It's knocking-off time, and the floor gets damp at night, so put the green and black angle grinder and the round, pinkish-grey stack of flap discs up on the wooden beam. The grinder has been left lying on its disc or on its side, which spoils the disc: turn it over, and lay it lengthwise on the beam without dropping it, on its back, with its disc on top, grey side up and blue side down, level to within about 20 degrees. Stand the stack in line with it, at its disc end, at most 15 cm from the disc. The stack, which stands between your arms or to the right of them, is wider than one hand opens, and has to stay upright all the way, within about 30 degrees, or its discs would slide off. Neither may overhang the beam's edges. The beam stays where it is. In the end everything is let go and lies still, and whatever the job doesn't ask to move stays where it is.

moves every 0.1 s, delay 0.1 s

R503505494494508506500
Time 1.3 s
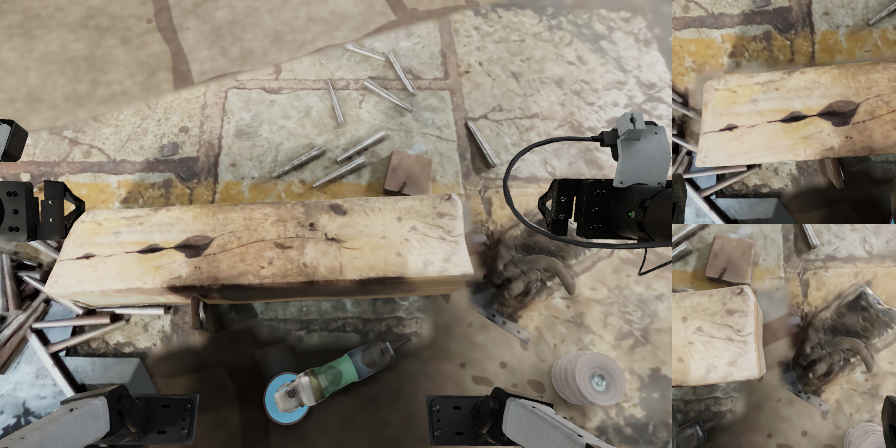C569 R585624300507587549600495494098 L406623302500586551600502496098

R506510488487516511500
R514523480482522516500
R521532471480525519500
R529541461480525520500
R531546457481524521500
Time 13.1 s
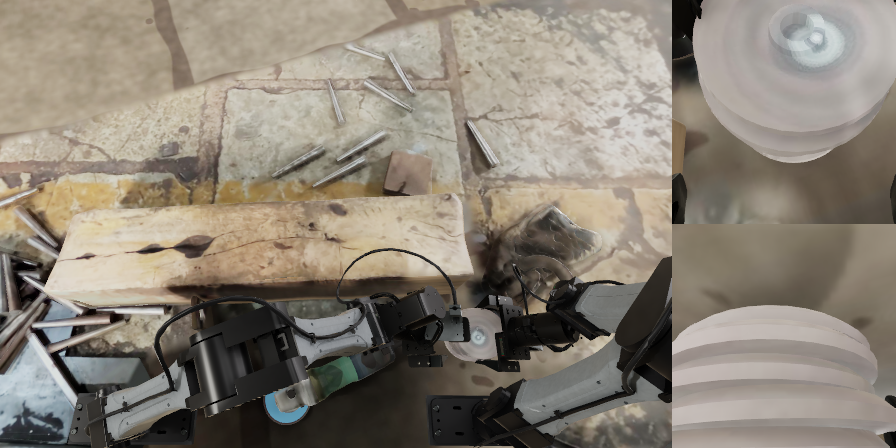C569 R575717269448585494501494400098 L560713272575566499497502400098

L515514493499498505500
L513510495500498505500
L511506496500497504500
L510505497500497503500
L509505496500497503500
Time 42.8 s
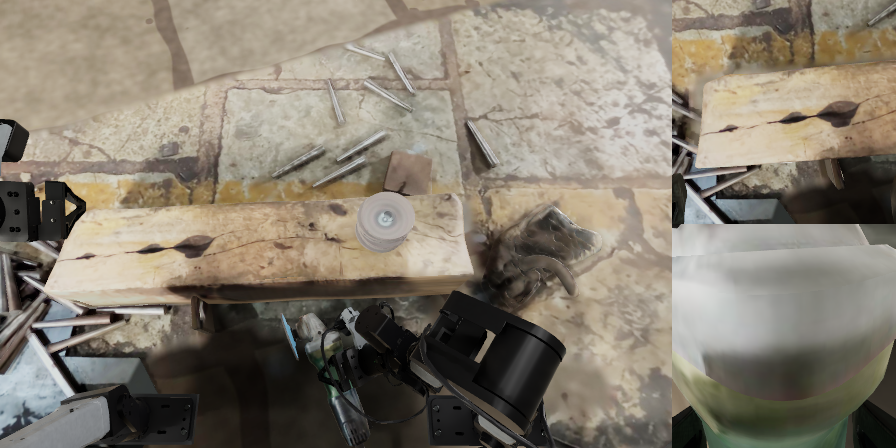C569 R504718249434574487568567531070 L406623302500586551600503495098

R454453504512484539490
R458456506511487533490
R464464508509490526490
R474476506506492518490
R484488503504495511490
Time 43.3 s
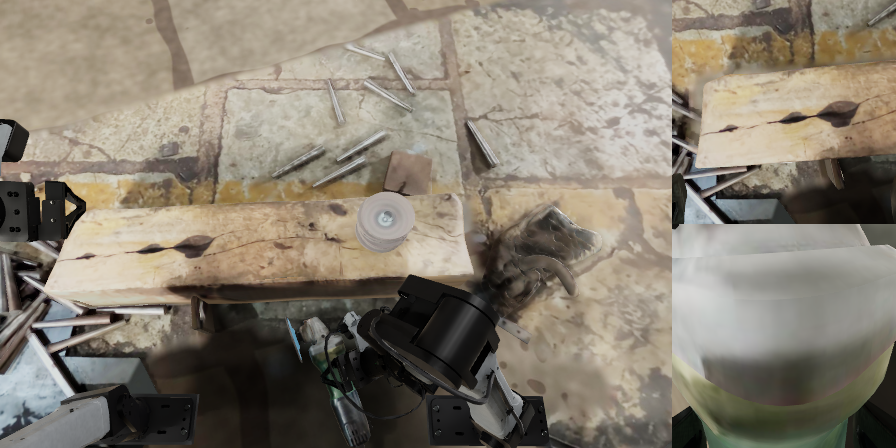C569 R505725248434573486568567530070 L406623302500586551600503495098

R493498501501497504490
R502508499499499498490
R502507499
R501506499
R500505499
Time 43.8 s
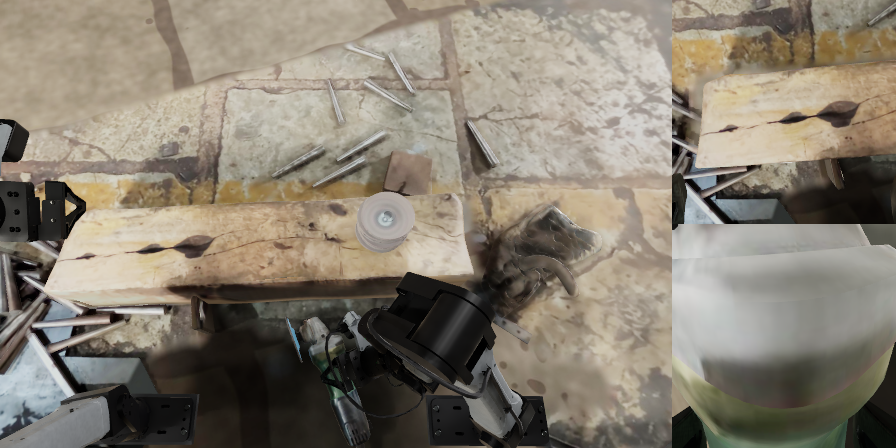C569 R505725248433573485567568530070 L406623302500586551600503495098

R500505499
R500505499
R501505500
R501505500
R500505499
R500505499
R500505499
R500505500
R500505499
R500505499
R500501500500500499515
R500496501500501501515
R500496501500501501514
R496492500501499504500
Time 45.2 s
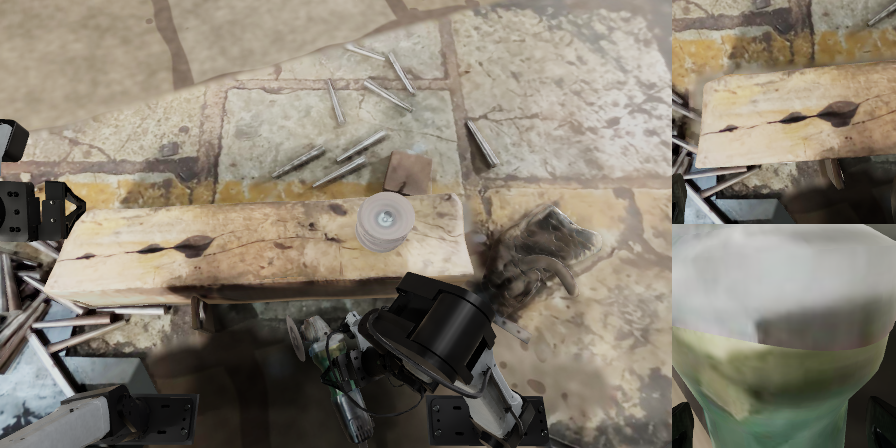C569 R506726248435575485570566527083 L406623302500586551600503495098

R507481499500497503500
R519470497499497502500
R525458498499496503500
R523454498500494506500
R518457499502490505500
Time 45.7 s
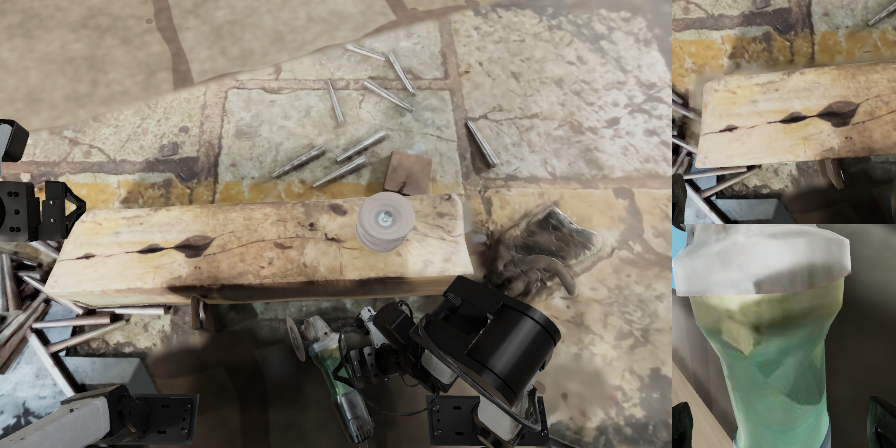C569 R513719250436576488573565522084 L406623302500586551600503495098

R515460498503488504500
R511473493507480497500
R506483492512473493500
R502490490515468490500
R501493491516466490500
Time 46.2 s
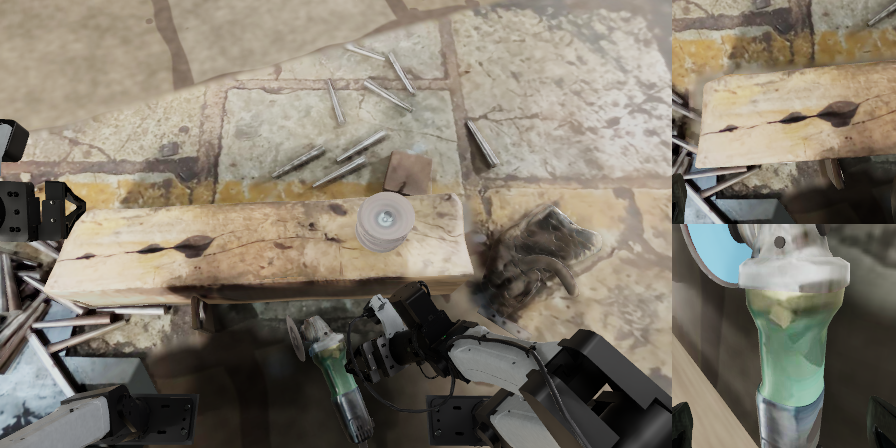C569 R519708253441579486572560536084 L406623302500586551600503495098

R498494492516464491500
R496494495516463493500
R493495495515462494500
R493496495513462494500
R491496496512462495500
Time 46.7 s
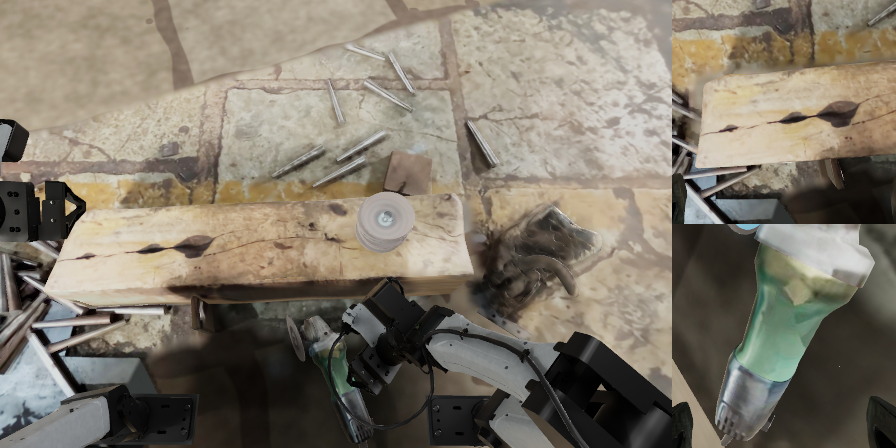C569 R519707252460589480557542571084 L406623302500586551600503495098

R489495497512462496500
R488495496511462496500
R487495496510462496500
R487495496509462497500
R487496497508462497500
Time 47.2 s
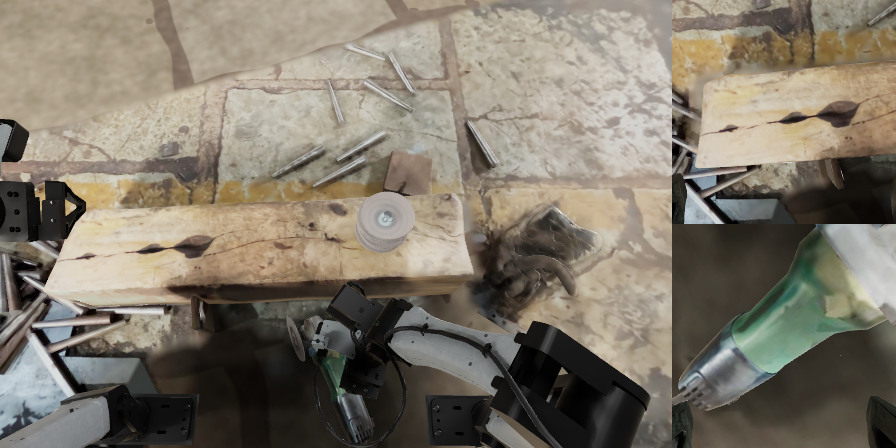C569 R517706252480595478525527593084 L406623302500586551600503495098

R487497496506461497500
R486497496505461496500
R486497495505461496500
R486497495504461496500
R487497494503461496500
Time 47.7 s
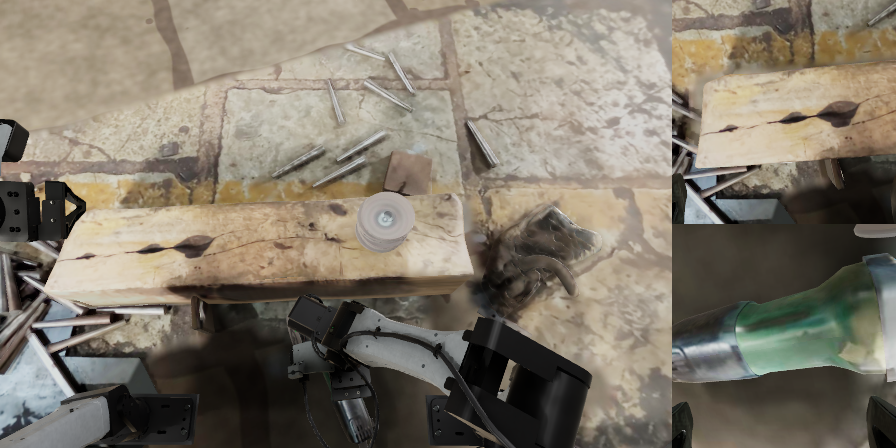C569 R511706253497598481485518597084 L406623302500586551600503495098

R487498495502461495500
R488498494501461494500
R489498494500461494500
R490498494499462493500
R491499494498462492500
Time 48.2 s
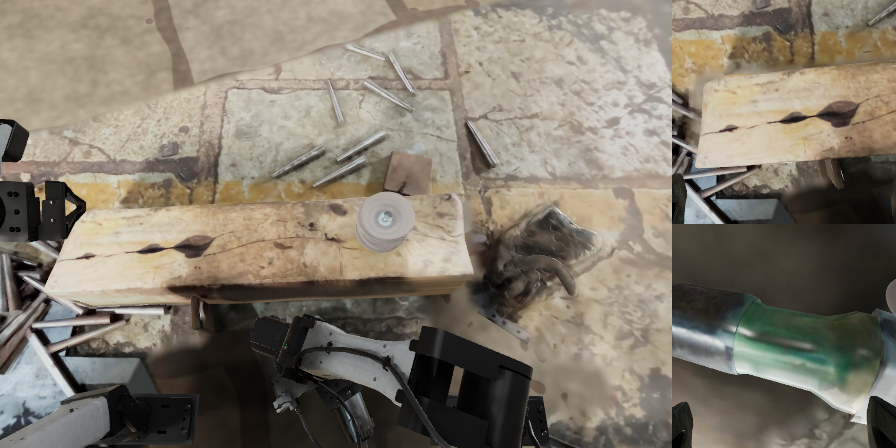C569 R505707253513599489446517583084 L406623302500586551600503495098

R491499494497462491500
R492499494496462490500
R494499494495462489500
R496499495495462489500
R498499495494462488500
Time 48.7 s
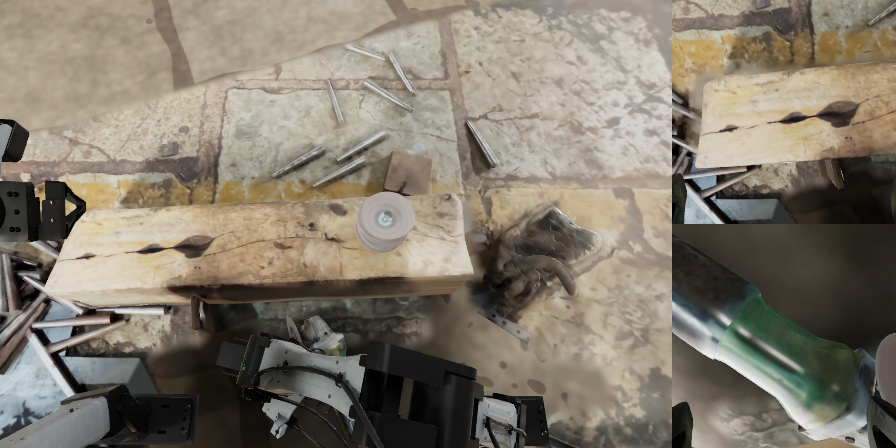C569 R499708253527596498419524554084 L406623302500586551600503495098

R499499495494462487500
R499499495493462485500
R500499496493463484500
R503500496492463483500
R506499497491464482500
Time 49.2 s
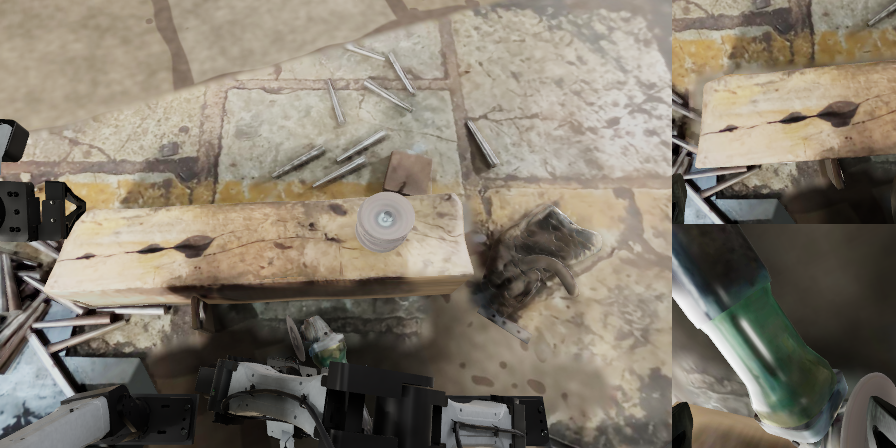C569 R494710253539591510409537516084 L406623302500586551600503495098

R508499498490464481500
R508499499490464480500
R507497498492474485500
R507495498493483489500
R504496497494491494500
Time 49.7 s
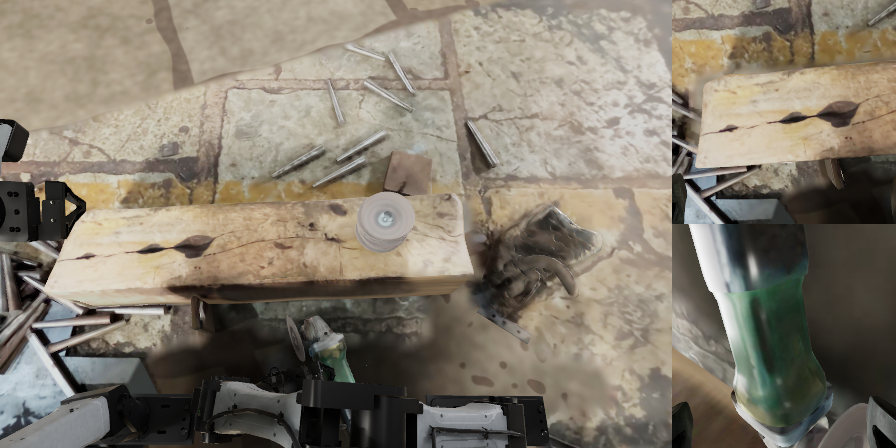C569 R493712252549585522417552483084 L406623302500586551600503495098

R501498496494495498500
R501498495495497498500
R501498495495497499500
R501498495495497499500
R501498495495497499500
R501498495496497499500
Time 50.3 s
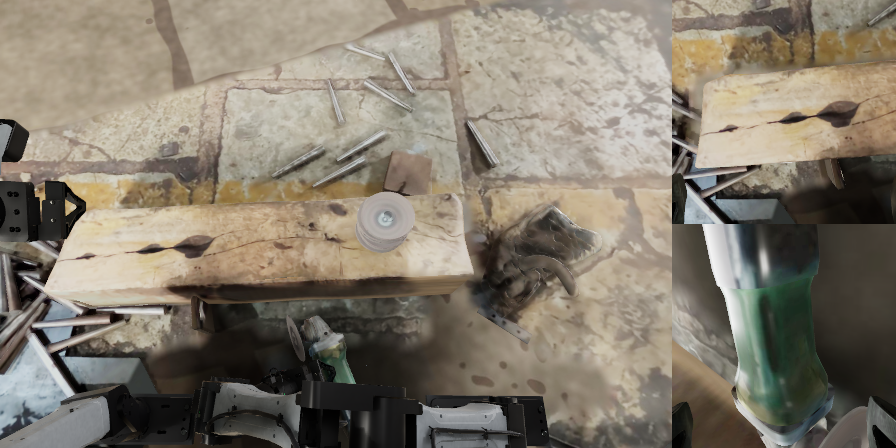C569 R493712253549584522418554479084 L406623302500586551600503495098

R501498495496497499500
R501498495496497499500
R501498495496497499500
R501498495496497499500
R501498495496498499500
R501499496496498499500
R501498496497499499500
R501498496497499499500
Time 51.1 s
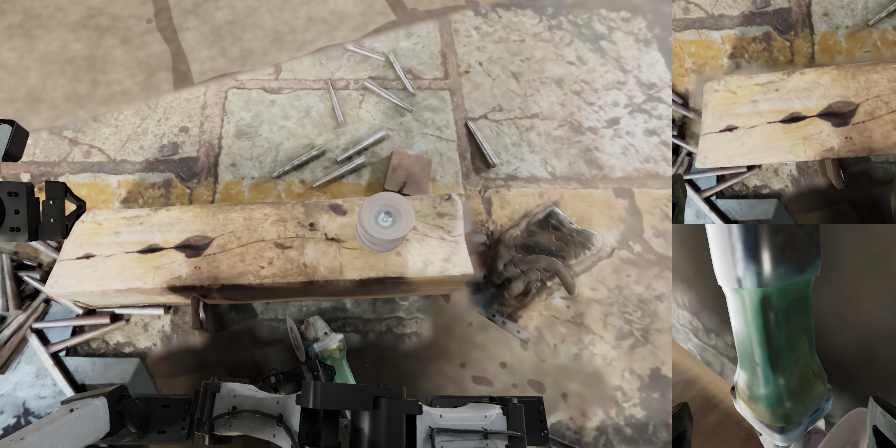C569 R493712253549584522419554477084 L406623302500586551600503495098

R509506496498496501500
R517514496499493502500
R522523500499494502500
R514525506499496505500
R504524509500498507500
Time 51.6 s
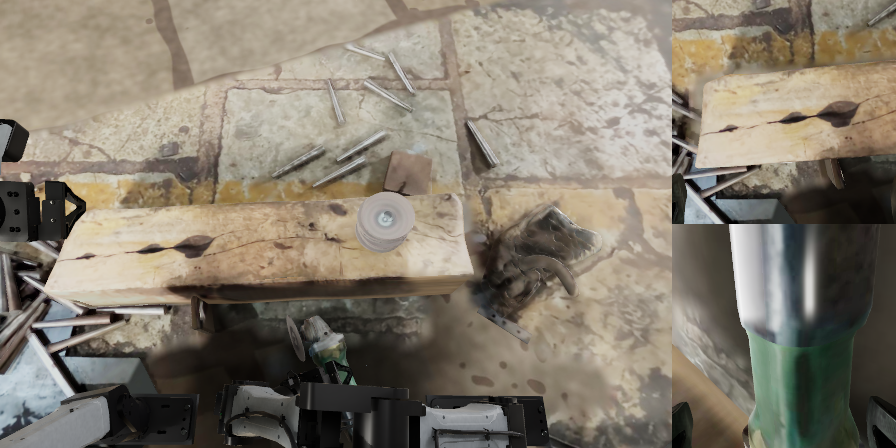C569 R503718252553581523423558473084 L406623302500586551600503495098

R502522508500498506500
R502516508500499505500
R502513507500499503500
R501511505
R501509505
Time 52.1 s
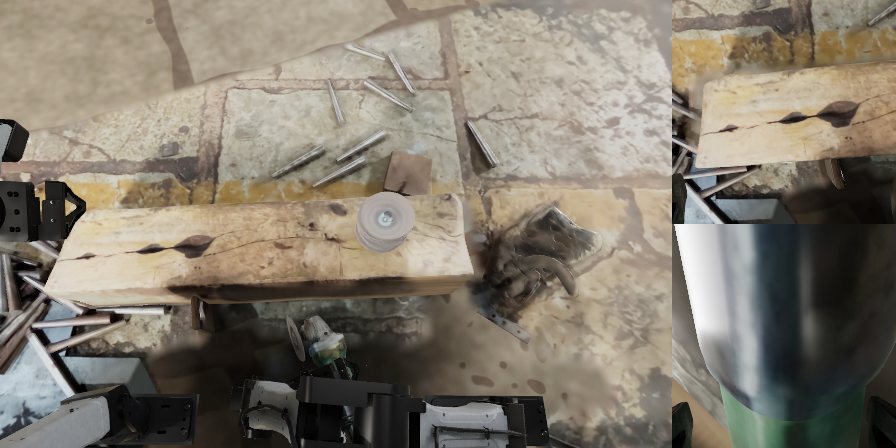C569 R506725254549584524421554472084 L406623302500586551600503495098

R502507503
R503505503
R502501500499500499500
R503497498498500498500
R503497498498501498460
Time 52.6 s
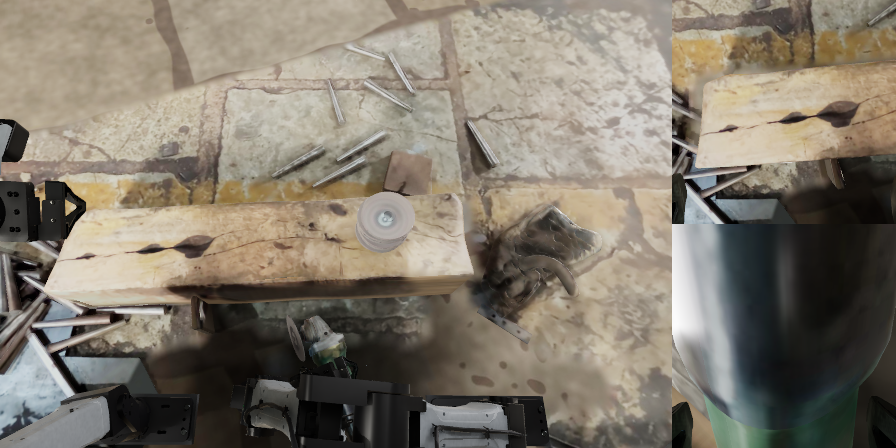C569 R505726254547585524420553472084 L406623302500586551600503495098

R503497498498501498460
R504496499498500497460
R505496499498500496460
R505496499498500497460
R505496499498500497490
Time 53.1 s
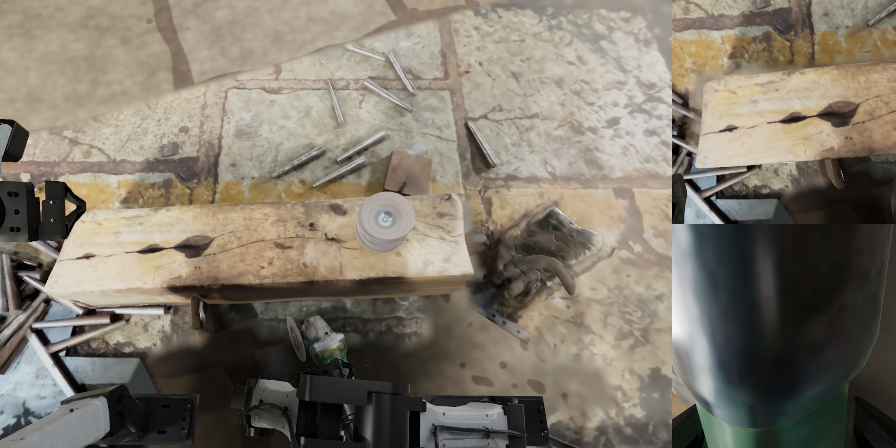C569 R505727254546585524419552472068 L406623302500586551600503495098

R505496499498500496490
R505496499498500496490
R505496499498500497490
R505496499498500497490
R505496499498500496490
R505496499498500497490
R505496499498500497490
R505496499498500496490
R505496499498500496490
R505496499498500497490
R505496499498500497490
R505496499498500497490
R515483501499499490490
R525470503500498484490
R532448505501497479490
R539426507502496474490
R542403509506497475490
R540382511510499479490
R529377515517504493490
R522382518523508504490
R521394521526511509490
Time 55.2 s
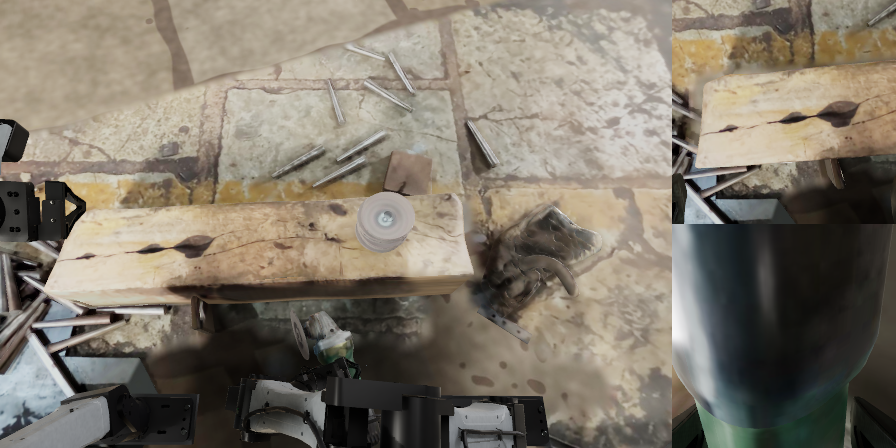C569 R507709254547585524418552477068 L406623302500586551600503495098

R522405522526514510490
R519414525526516512490
R514419528525518515490
R508423533526519518490
R502425537526520520490
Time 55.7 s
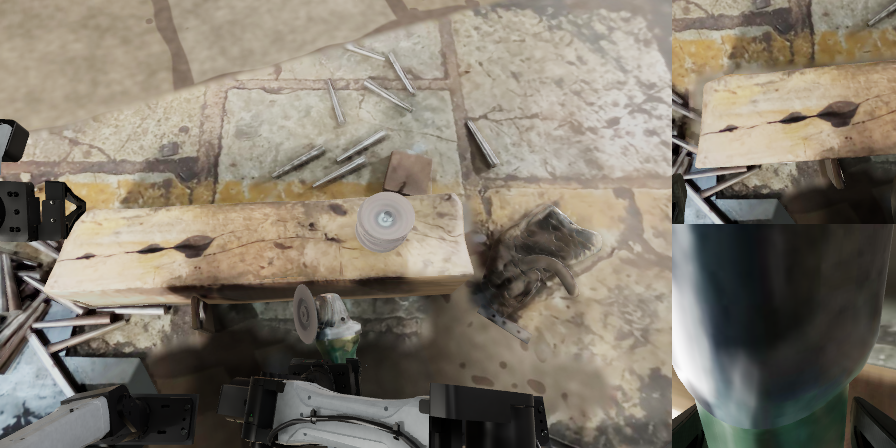C569 R505686257530590530405530504068 L406623302500586551600503495098

R496427541526521523490
R489428545527522526490
R485429549527523528490
R482430552528524529490
R478431556529525531490
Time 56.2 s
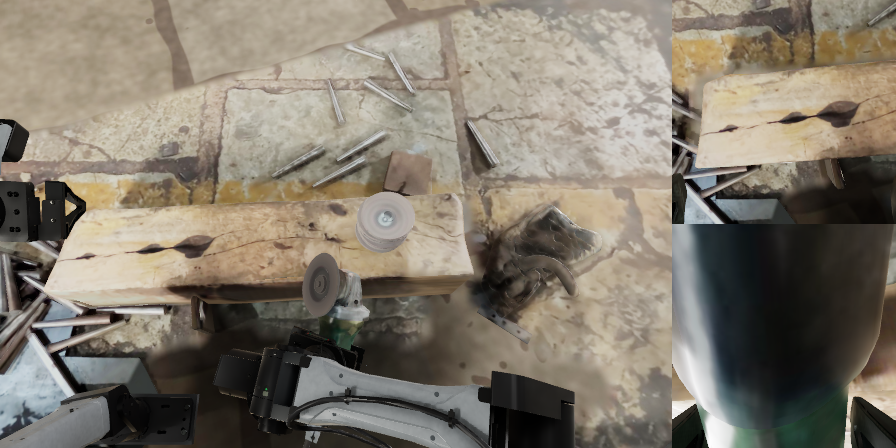C569 R503675266519592535406506534068 L406623302500586551600503495098

R474430559530526533490
R471429563531527535490
R468428567532528536490
R466429571532528537490
R465430574533529537490
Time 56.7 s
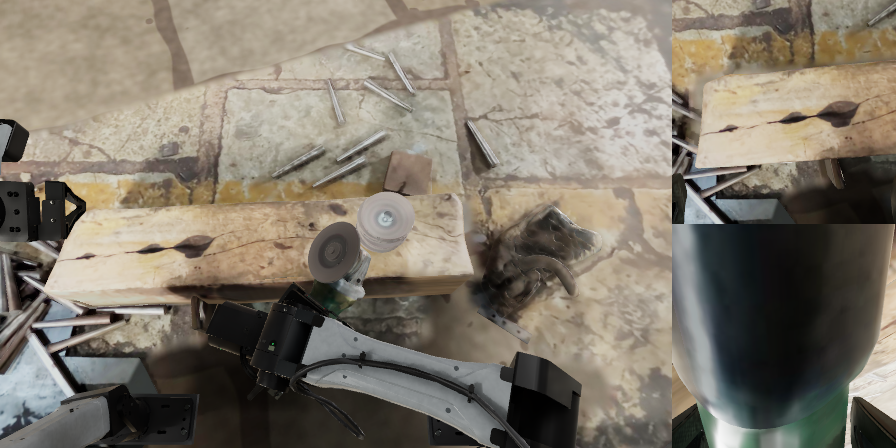C569 R497667279508591542424478561068 L406623302500586551600503495098

R463432576533529537490
R461433578534530538490
R460430579535530540490
R458425582537530543490
R457419583539530545490
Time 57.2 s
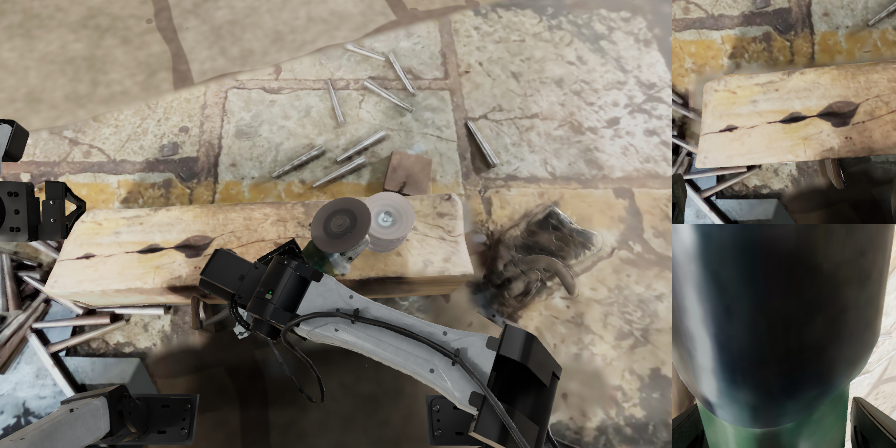C569 R491665295502586550454456577068 L406623302500586551600503495098

R457414584540531547490
R458413585540530546490
R459413587540528544490
R460420587538523537490
R460426587536519530490
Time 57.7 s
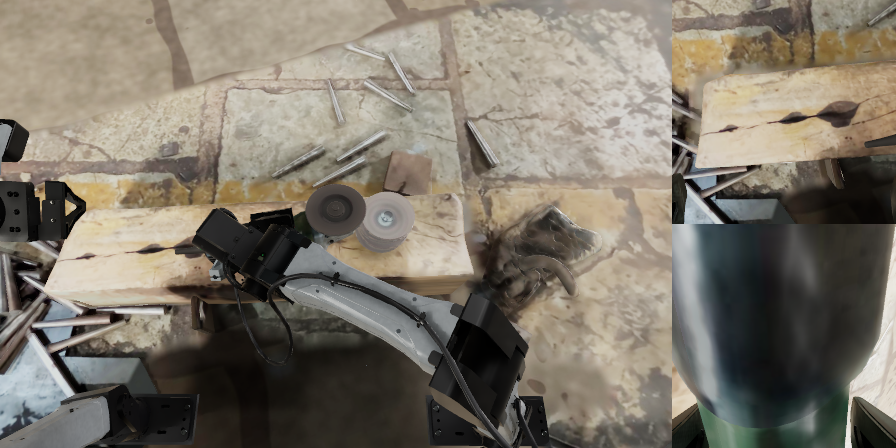C569 R482670311497580559488441580068 L406623302500586551600503495098

R464429576535515527490
R467429564535513525490
R473423551534511524490
R476418545533510523490
R478435537527508519490
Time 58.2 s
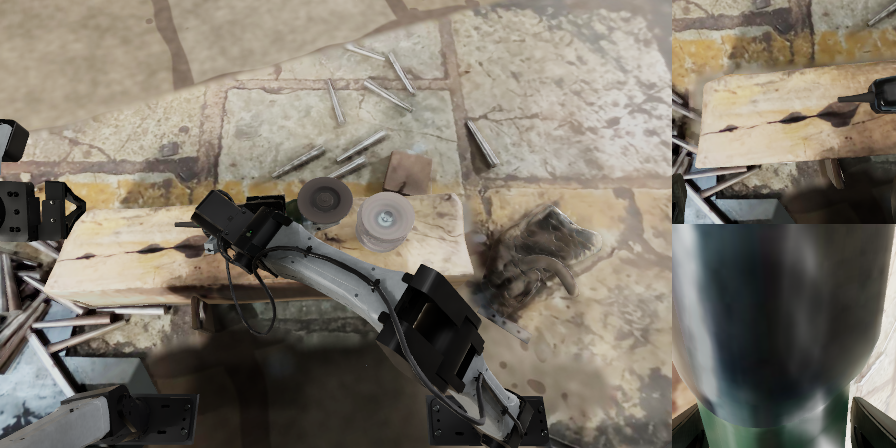C569 R478681321499579561495439579068 L406623302500586551600503495098

R481457529520506514490
R486479520513504509490
R490497512507502505490
R492501506504501504490
R495505501500501504490
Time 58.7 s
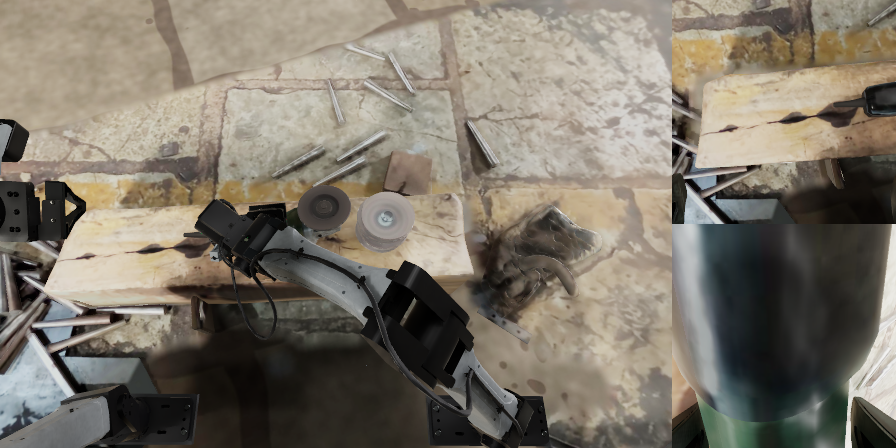C569 R478689320503581558491442581068 L406623302500586551600503495098

R495504502500501504490
R495503502500501504490
R494503503501501504490
R494503503501501504490
R494503503501501504490
R494503503501501504490
R494502503501501504490
R494503503501501504490
R494503502501501504490
R495503502501501504490
R495503502500501504490
R495503502500501504490
R495503502500501504490
R498499502500501502517
R502496501500501501517
R502496501500501501516
R501495502
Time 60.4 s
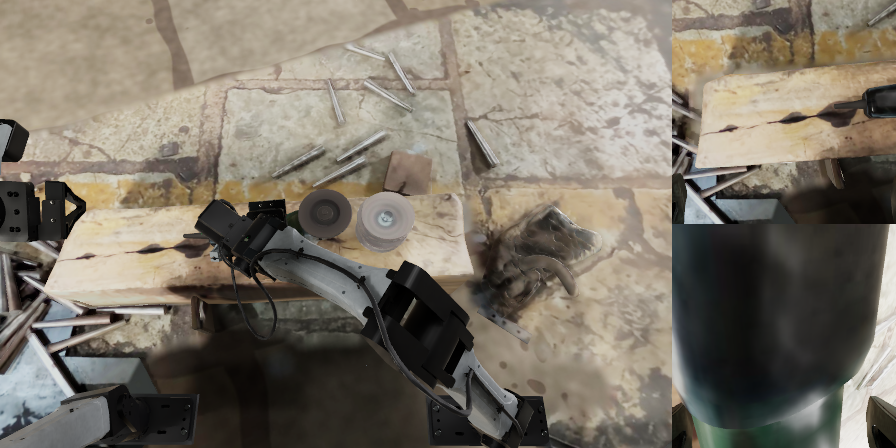C569 R479689320503581558491442581084 L406623302500586551600503495098

R499477495500501502500
R498460487
R496436478502501502500
R493412474504501505500
R487406472506500507500
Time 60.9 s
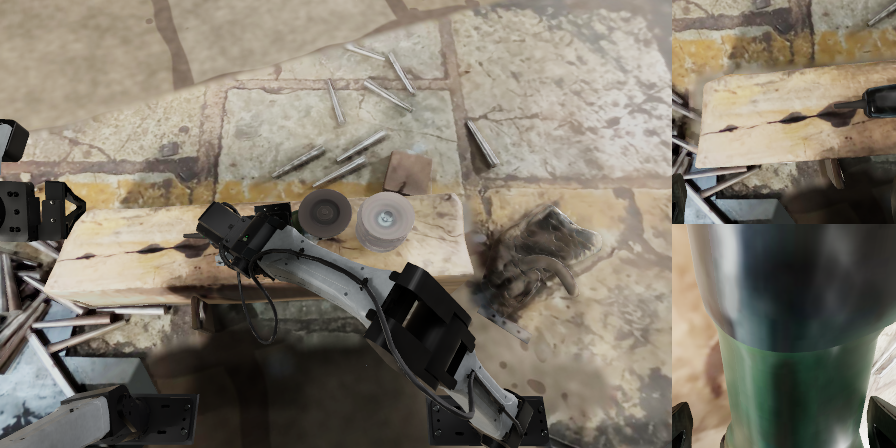C569 R482685316509584554489447584084 L406623302500586551600503495098

R490413472507501508500
R496436477506502505500
R500454482504503503500
R501468490504503503500
R500474496504503503500
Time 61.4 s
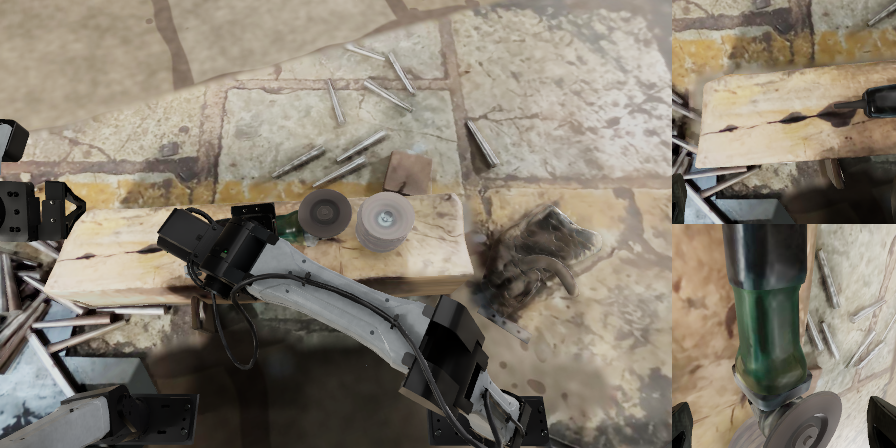C569 R478663306504582556491444582084 L406623302500586551600503495098

R497482501504502504500
R492485504504501506500
R491486505505501507500
R491487505505501506500
R491487505504500506500
R492487504504500506500
R492487504504500506500
R492487503504500506500
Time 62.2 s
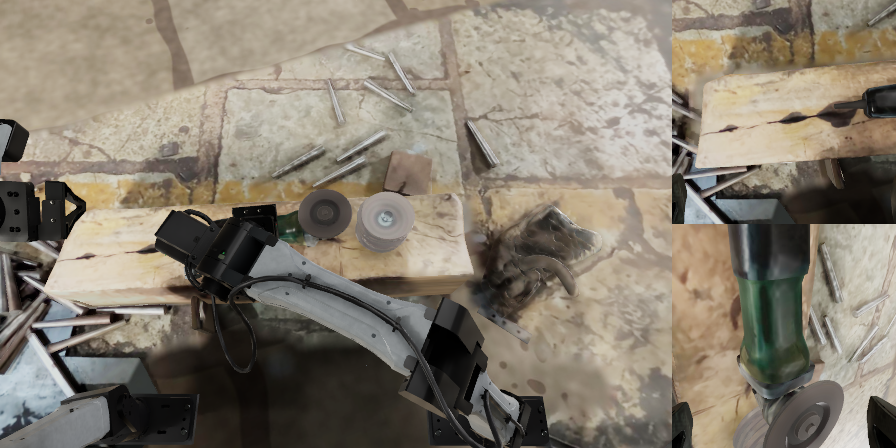C569 R479662305505583556491445583084 L406623302500586551600503495098

R492487503504500505500
R493487503504500505500
R493487503504500505500
R493487504504500505500
R493487504504500505500
R493487503504500505500
R493487503504500505500
R493487503504500505500
R493487504504500505500
R493487504504500505500
R494487503504500505500
R494487503504500505500
R494488503503500504500
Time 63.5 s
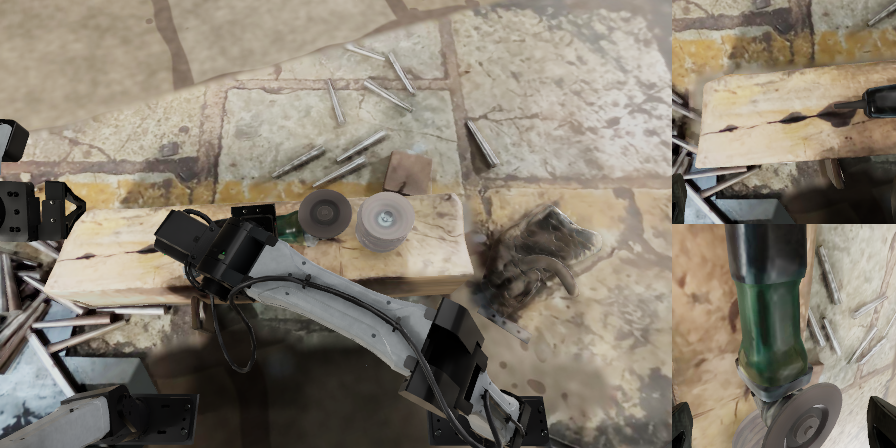C569 R478662305504583556492444583084 L406623302500586551600503495098

R495488503503500504500
R495488502503500504500
R495488503503500504500
R495488503503500504500
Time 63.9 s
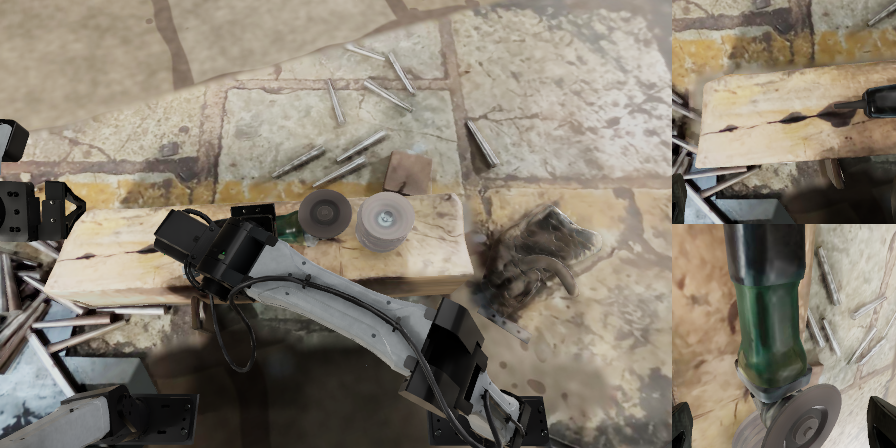C569 R478662305504583556492444582084 L406623302500586551600503495098

done
